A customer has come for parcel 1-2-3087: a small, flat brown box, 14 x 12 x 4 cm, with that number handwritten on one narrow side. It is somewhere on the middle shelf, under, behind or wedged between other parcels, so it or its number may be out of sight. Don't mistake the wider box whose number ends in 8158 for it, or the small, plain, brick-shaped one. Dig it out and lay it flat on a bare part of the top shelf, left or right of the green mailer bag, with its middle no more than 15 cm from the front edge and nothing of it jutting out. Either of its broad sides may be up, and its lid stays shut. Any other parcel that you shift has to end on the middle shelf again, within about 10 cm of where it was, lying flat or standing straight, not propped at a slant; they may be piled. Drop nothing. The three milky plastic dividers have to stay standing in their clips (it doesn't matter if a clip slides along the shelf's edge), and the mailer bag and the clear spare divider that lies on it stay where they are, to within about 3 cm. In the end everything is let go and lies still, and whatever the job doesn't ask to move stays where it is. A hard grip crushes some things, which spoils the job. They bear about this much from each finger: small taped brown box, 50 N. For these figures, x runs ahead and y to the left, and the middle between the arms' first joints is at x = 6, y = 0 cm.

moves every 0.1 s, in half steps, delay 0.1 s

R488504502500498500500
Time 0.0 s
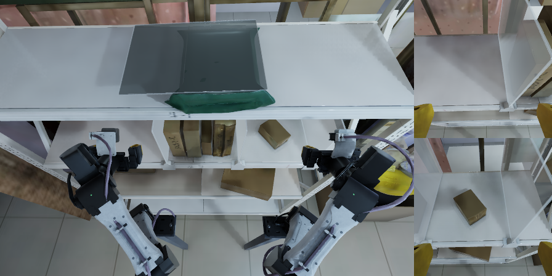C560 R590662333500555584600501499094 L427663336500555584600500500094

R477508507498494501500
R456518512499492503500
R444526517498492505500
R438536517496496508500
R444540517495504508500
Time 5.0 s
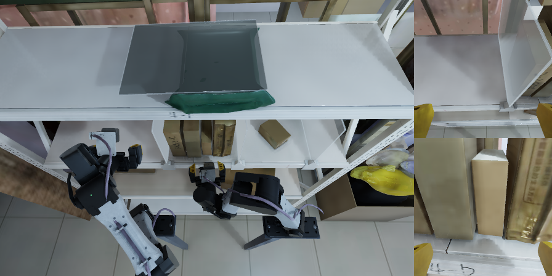C560 R496725346490514598600500510094 L427663336500555583600500500094

R505500509503506501500
R505500507503506501500
R505500507
R501500504
R503500501
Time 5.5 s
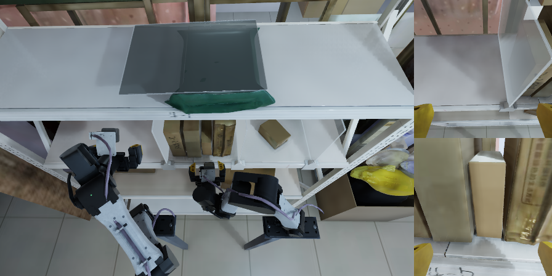C560 R496724347493513599600501507094 L427663336500555583600500500094

hold
hold
hold
R499500509
R500500517500502500500
R499500537500504500500
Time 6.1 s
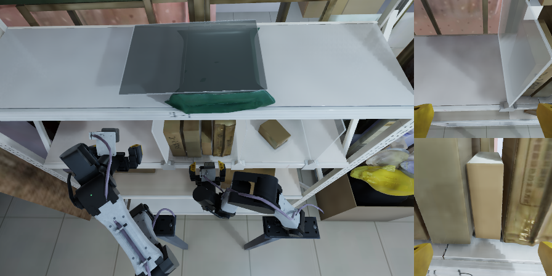C560 R497724348495512599600501505094 L427663336500555583600500500094

R497500548502506499500
R494500553
R490502548500500496500
R489502540
R485502533499494496500
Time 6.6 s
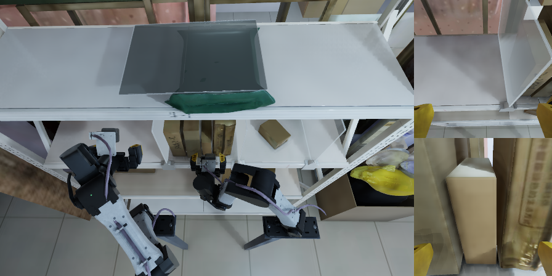C560 R498723359502510599600501498094 L427663336500555583600500500094

R486502531497492499500
R486502531497492499500
R489504534497494499500
R490504536497494499500
R492504531
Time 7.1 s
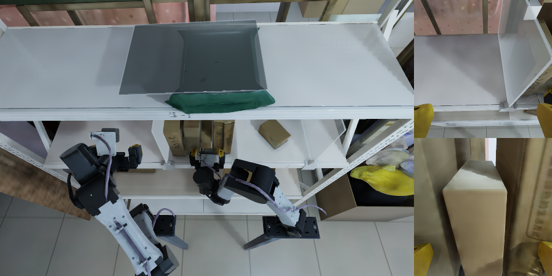C560 R497723364501511599600501499094 L427663336500555583600500500094

R493506526499494498500
R494506524499494498500
R495506526499494498500
R496506523
R496506523
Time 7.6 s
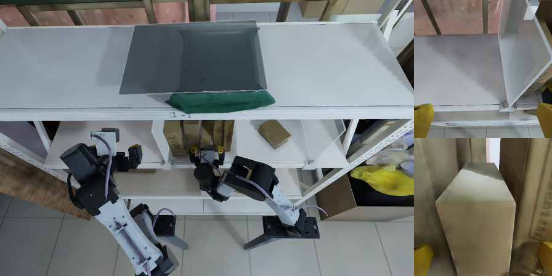C560 R497723367500510599600502500094 L427663336500555583600500500094

R495506521
R496504518
R495504515
R495504510
R497504510
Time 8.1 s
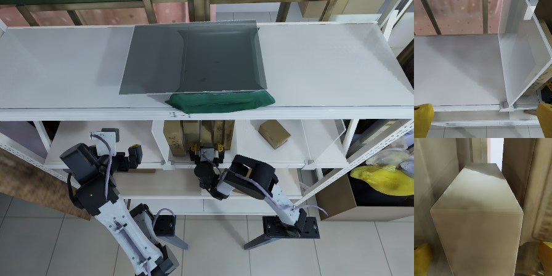C560 R496723369500510599600501500094 L427663336500555583600500500094

R497504510
R497504510
R497504510
R498504505
R499504503
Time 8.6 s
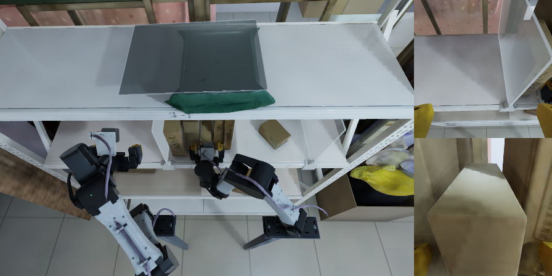C560 R496723370499510599600501501094 L427663336500555583600500500094

hold
hold
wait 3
R501502497
R500502496
R500502496499500498460
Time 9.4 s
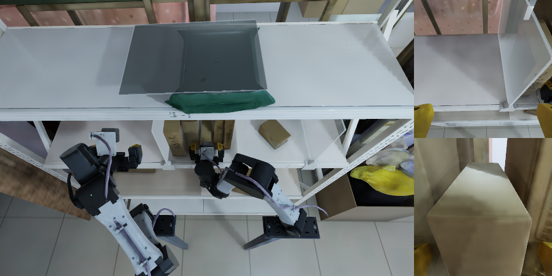C560 R496723370499511599600501501094 L427663336500555583600500500094

R500502496499500498460
R500500496500500500460
R498496494501500502460
R497496493501500502460
R495496491501500502462
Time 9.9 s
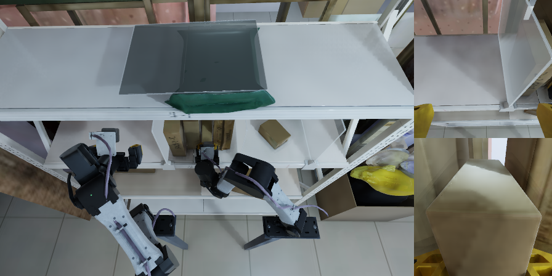C560 R497724371499511599600500501039 L427663336500555583600500500094

R495496493501500502462
R495496493501500502462
R498490488
R500482483
R499470458
R501456434
R503446416502498506490
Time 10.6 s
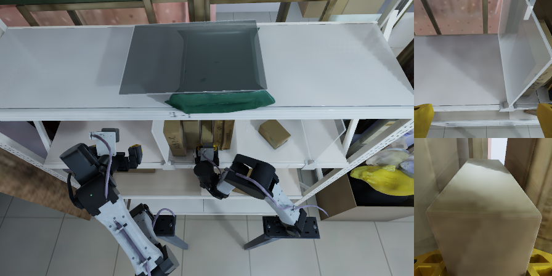C560 R496724366499513599600496502039 L427663336500555583600500500094

R505436415504500509490
R510438434505502513490
R511442445505504513490
R513450448504502511490
R514452452504502511490
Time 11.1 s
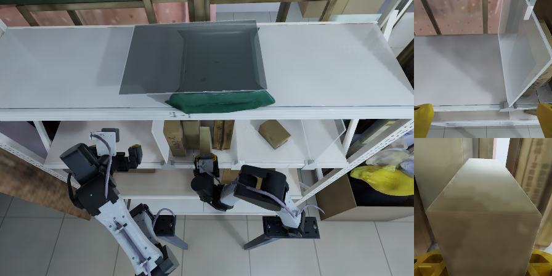C560 R496718352495514599600495505039 L427663336500555583600500500094

R512454459504502511490
R513458467504502511490
R512464476504502511490
R513468478504502509490
R511470479503502507490
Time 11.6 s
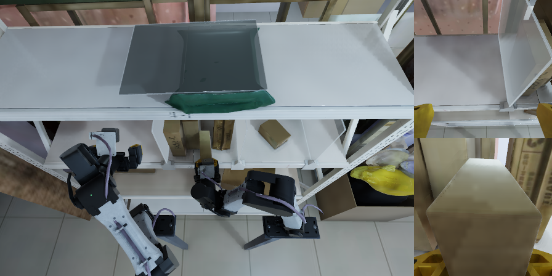C560 R496714346493513599600497507039 L427663336500555583600500500094

R511468479503502507490
R511468479504502509490
R513468478504504509490
R513472482503504507490
R513472489504504509490
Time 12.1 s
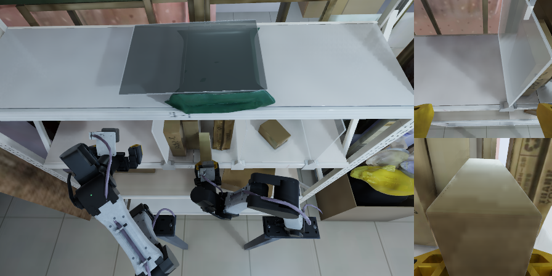C560 R496713343492514599600496508039 L427663336500555583600500500094

R512474493504504509490
R511476494504504509490
R511476494504504509490
R511476494503504507490
R509480495503504507490
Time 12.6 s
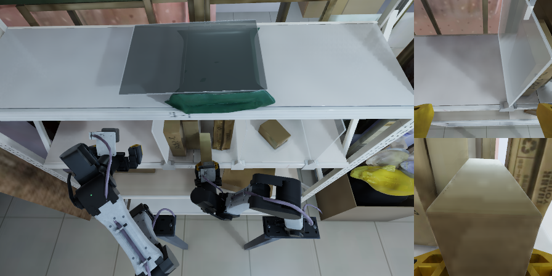C560 R497711342493513599600499507039 L427663336500555583600500500094

R506488498
R504498499
hold
hold
hold
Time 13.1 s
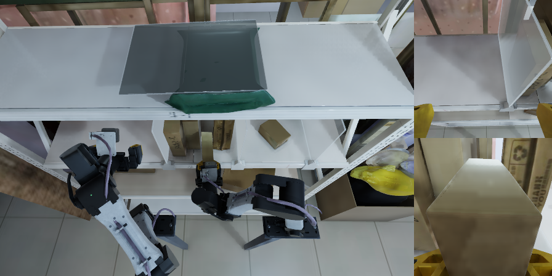C560 R498710342494512599600500506039 L427663336500555583600500500094

hold
R498484490501496502490
R498470477500492506490
R500436455499484515490
R500414438500480523490
R504396430499476532490
R505396428499476532490
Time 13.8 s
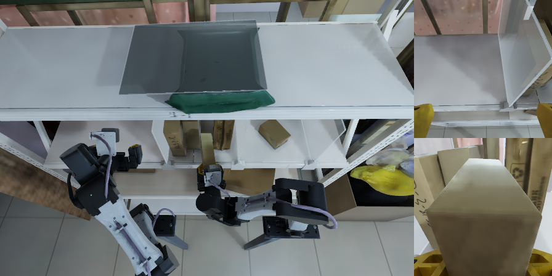C560 R498695332482510598598512517039 L427663336500555583600500500094

R511398432496476529490
R512398436496478529490
R517390442495478532490
R516382447494478534490
R519372454492480535490
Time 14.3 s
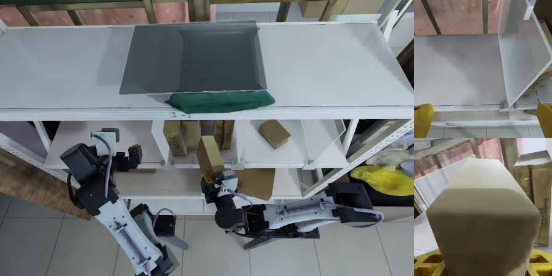C560 R503674318464507593590529533039 L427663336500555583600500500094

R521364458491480538490
R525362465491480538490
R529362470490480536490
R533364479491482533490
R533364486491480533490
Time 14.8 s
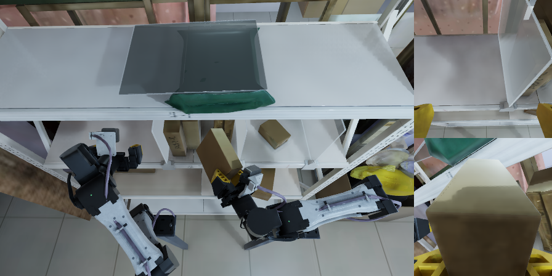C560 R512647311452502588576551540039 L427663336500555583600500500094

R536366493490480531490
R537366497492480531490
R538368505491480533490
R538372511493480533490
R544378522495482532490
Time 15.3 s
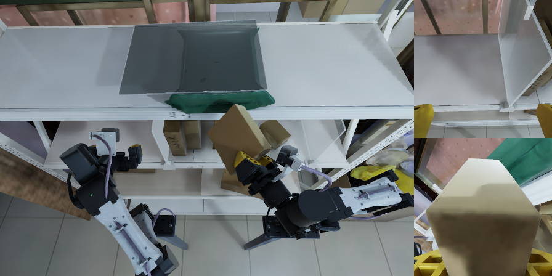C560 R525621313446497584560569541039 L427663336500555583600500500094

R547382529496486534490
R552392536496490536490
R557396538497494537490
R551412534498496535490
R540426528499494532490
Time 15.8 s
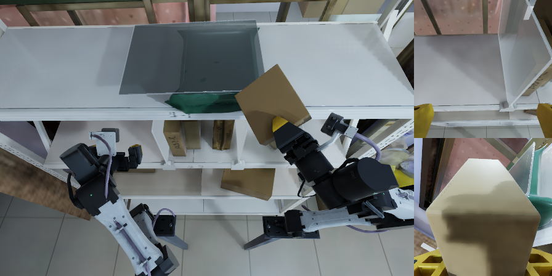C560 R544601324455488588545582534039 L427663336500555583600500500094

R525442522501492525490
R520452525500494523490
R519456527498498524490
R497468520498492518490
R498478529498494518490
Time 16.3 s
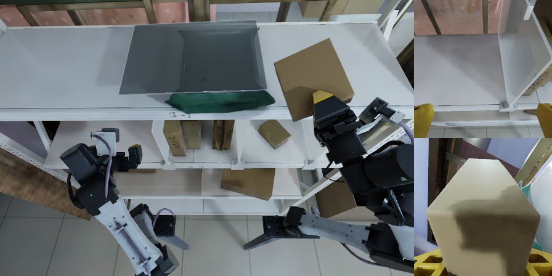C560 R559593330471482594534590528039 L427663336500555583600500500094

R511484536496500518490
R500488530497496514490
R502492529497492514490
R516500537495498515490
R509502535494496513490
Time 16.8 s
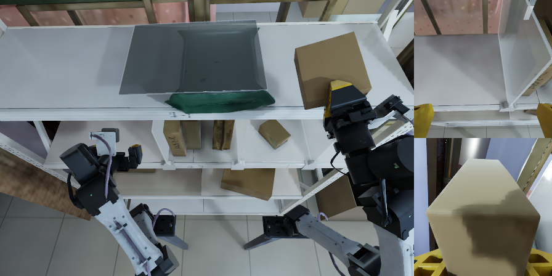C560 R570592335487481597527594521039 L427663336500555583600500500094

R506516538492492514490
R515532546489494515490
R518540549486496514490
R512550544487488516490
R512556538487486518490
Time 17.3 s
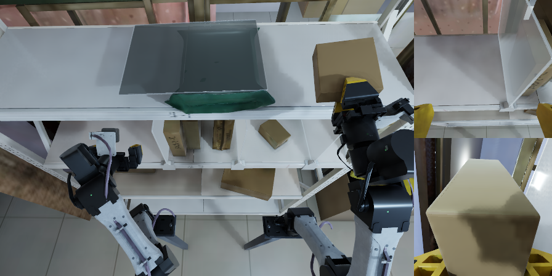C560 R578598341498486599518597514039 L427663336500555583600500500094

R516568537485486518490
R505572530485482518490
R496576525487480518490
R493576522487478516490
R491550516492482512490
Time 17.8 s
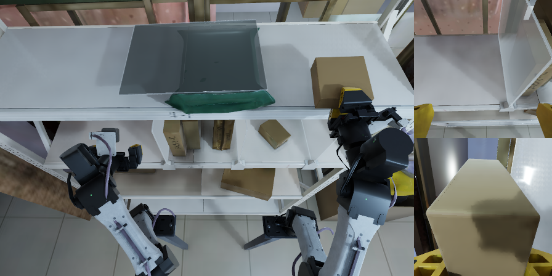C560 R584615346498496600505600504039 L427663336500555583600500500094

R490542514495482508490
R489538511498484505490
R491542510495486504490
R491536510495488504490
R493526509496490501490
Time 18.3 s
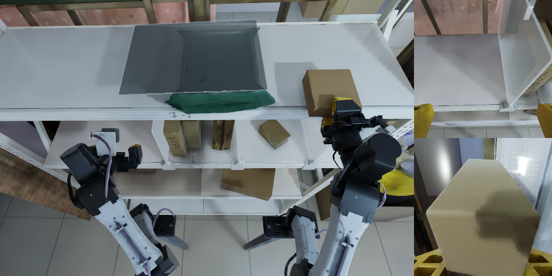C560 R583624347493500600499600500039 L427663336500555583600500500094

R496520508500492500490
R496516508499494498490
R496518508499494498490
R496512508499494498490
R496514508499494498490
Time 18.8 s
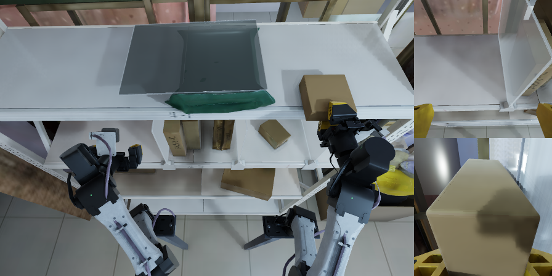C560 R583628347492500600498600500039 L427663336500555583600500500094

R496512508501494497490
R496510506501494497490
R496506508499494498490
R496504508497494499490
R497504510497494499490
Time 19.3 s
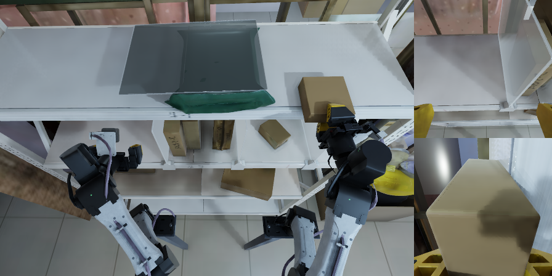C560 R583629347492499600499600501039 L427663336500555583600500500094

R497504510497494499490
R497504510497494499490
R499504509497494499490
R499504509
R498504507
R500502504
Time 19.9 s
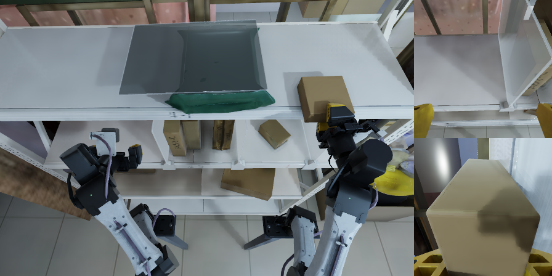C560 R583629347490499599499600501039 L427663336500555583600500500094

R500502504
hold
hold
hold
hold
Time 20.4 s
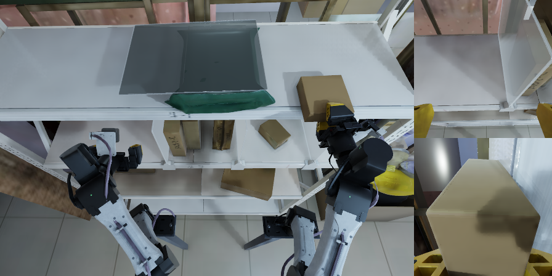C560 R583629348489499599500600501039 L427663336500555583600500500094

hold
R500502500500500500540
R502500499500500500540
R502504499498500501533
hold
R500494496
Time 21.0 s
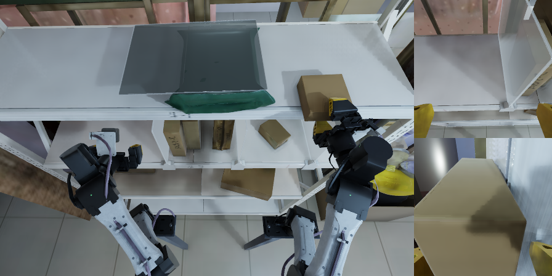C560 R582630348488501599499600499080 L427663336500555583600500500094

R502494495
R502494495
R500494496
R497494482
R497494469
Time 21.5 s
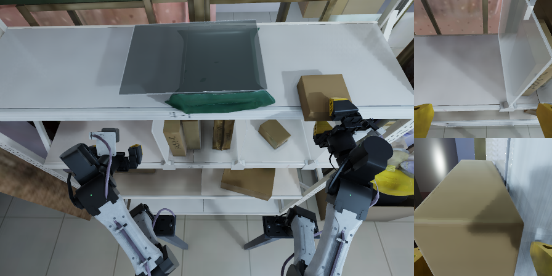C560 R583630348489501599499600499080 L427663336500555583600500500094

R496494444
R494492426
R484488429504494499500
R468484444505484496500
R461478470499480496500
